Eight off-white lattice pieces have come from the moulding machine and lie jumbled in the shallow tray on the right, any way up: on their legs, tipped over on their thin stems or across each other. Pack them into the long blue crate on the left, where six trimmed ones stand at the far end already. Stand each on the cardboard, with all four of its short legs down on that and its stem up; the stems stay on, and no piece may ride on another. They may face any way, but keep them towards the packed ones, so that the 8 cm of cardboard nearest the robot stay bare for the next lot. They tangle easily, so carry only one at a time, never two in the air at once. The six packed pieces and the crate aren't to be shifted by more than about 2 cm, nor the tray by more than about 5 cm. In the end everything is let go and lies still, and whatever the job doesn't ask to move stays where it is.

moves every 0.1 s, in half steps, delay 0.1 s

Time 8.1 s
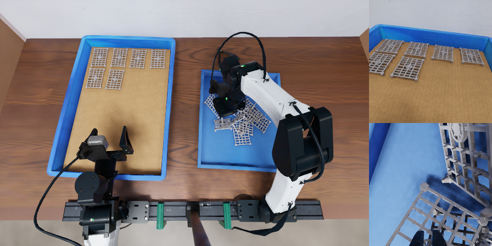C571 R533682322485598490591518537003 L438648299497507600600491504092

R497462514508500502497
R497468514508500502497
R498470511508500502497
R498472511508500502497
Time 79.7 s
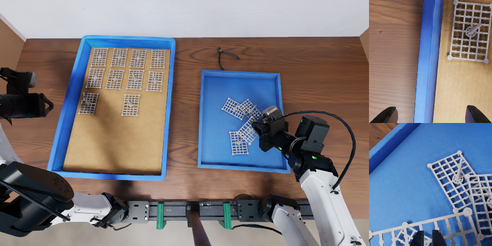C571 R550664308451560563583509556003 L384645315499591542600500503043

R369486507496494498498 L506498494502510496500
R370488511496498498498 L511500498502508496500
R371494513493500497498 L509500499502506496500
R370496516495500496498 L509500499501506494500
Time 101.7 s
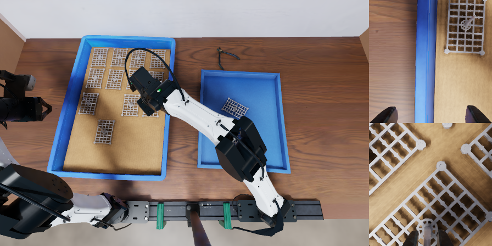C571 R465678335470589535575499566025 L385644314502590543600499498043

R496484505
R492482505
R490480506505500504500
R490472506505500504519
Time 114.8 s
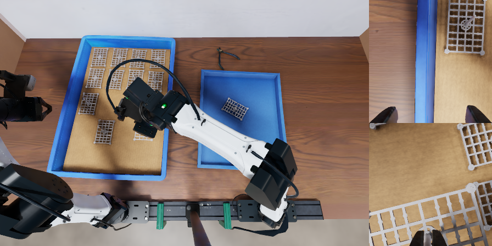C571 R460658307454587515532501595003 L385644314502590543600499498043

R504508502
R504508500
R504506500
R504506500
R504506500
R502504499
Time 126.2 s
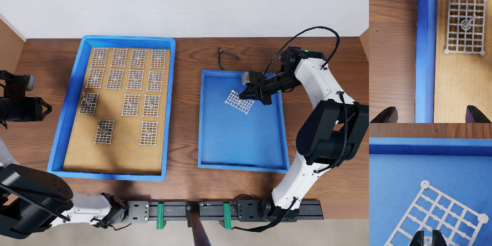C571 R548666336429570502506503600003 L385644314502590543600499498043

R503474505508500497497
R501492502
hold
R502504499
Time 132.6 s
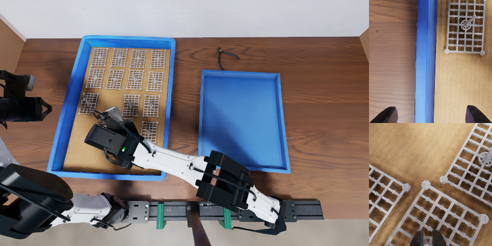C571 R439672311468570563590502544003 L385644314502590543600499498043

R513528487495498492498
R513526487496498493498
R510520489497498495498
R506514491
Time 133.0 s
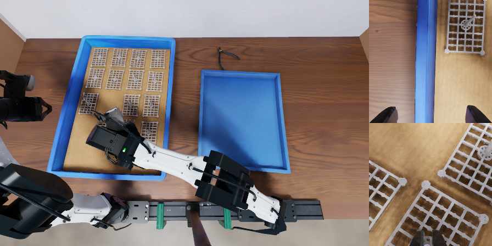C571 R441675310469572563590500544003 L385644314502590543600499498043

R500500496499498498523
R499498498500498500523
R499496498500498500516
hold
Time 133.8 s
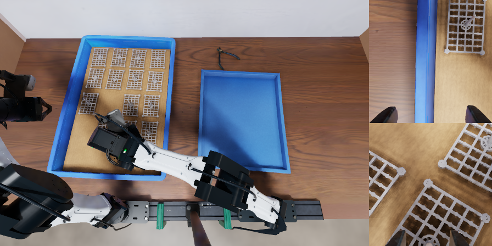C571 R441676309470572562589499545030 L385644314502590543600499498043

R504448491501500502509
R501416490
R499376484504500510500
R494342483505502516500
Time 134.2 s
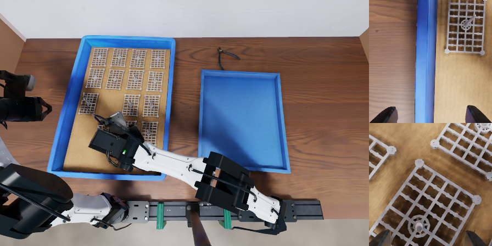C571 R445675306475577559588493546043 L385644314502590543600499498043

R490344485507502519500
R491368486508504521500
R495412496505504516500
R499444503505506511500
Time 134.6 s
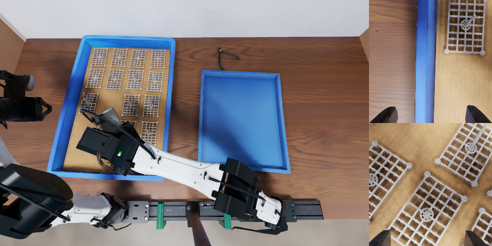C571 R444659302471575559588496548043 L385644314502590543600499498043

R498454508505506511500
R498456508505506511500
R498456508505506511500
R498456508505506511500
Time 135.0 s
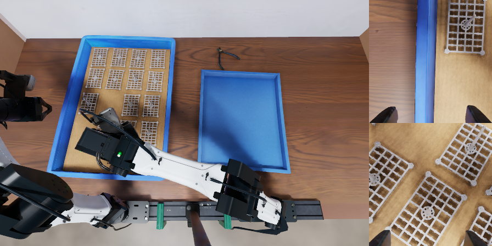C571 R444659302471575559588496547043 L385644314502590543600499498043

R498458508506506510500
R499464506505504508500
R500478504
R499494503
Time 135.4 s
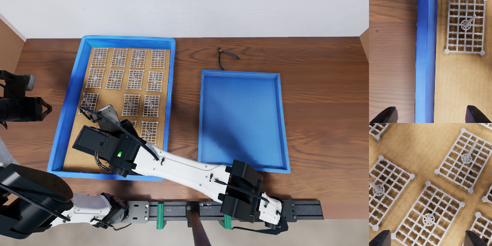C571 R444654303469572562589499545043 L385644314502590543600499498043

R498504501
R498506501
R498506501
R500508500
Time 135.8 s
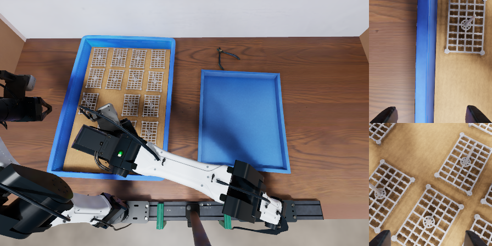C571 R444653303469572562589500545043 L385644314502590543600499498043

R500508500
R500508500
R500508500
R500508500
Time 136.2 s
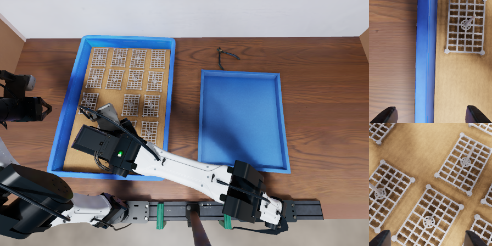C571 R444653303469572562589500545043 L385644314502590543600499498043

R500508500
R500508500
R500508500
R500506500
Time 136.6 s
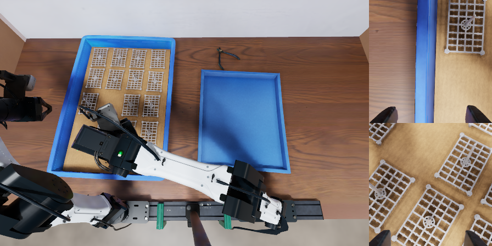C571 R444653303469572562589500545043 L385644314502590543600499498043

R500506500
R500506500
R500506500
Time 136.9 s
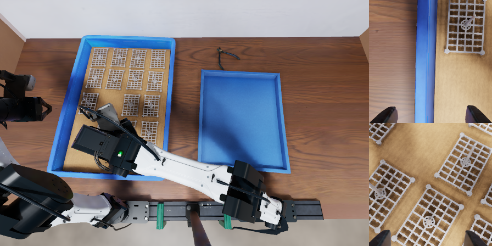C571 R444653303469572562589500545043 L385644314502590543600499498043

R500506500
R500506500
R500506500
R500506500
R500506500
R500506500
R500506500
R500506500
R500506500
R500506500
done
